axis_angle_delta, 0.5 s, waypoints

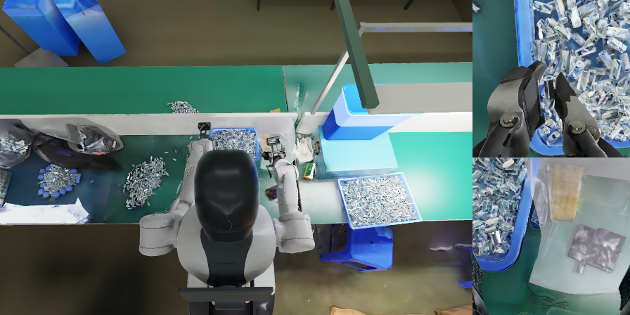R 457 -230 189, 80 15 -59, 17 -99 -2, 121. L 522 102 149, 54 -12 -83, -2 -99 12, 7. Camera -45 -31 1319, 37 0 -93, -1 -100 0

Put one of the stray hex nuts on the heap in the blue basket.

left position: -1.1 -5.4 0.8; rotation: 0.15 -0.01 -0.99 14.1; gripper: 0.0
